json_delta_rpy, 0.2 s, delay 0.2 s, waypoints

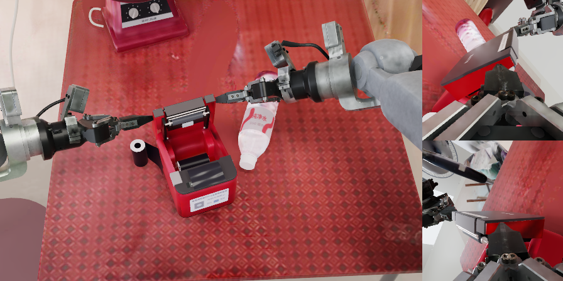R 682 -20 145, 14 90 -41, 52 -42 -74, 0. L 646 100 148, 32 -92 -22, -68 -38 63, 0. Camera 113 20 914, 53 -3 -85, -5 -100 0

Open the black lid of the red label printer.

{"right": {"position": {"x": 1.8, "y": -12.1, "z": 5.3}, "rotation": {"roll": 3.0, "pitch": 5.4, "yaw": -5.2}, "grip": 0.45}, "left": {"position": {"x": -4.7, "y": 15.4, "z": 1.1}, "rotation": {"roll": 4.5, "pitch": -4.6, "yaw": -0.7}}}
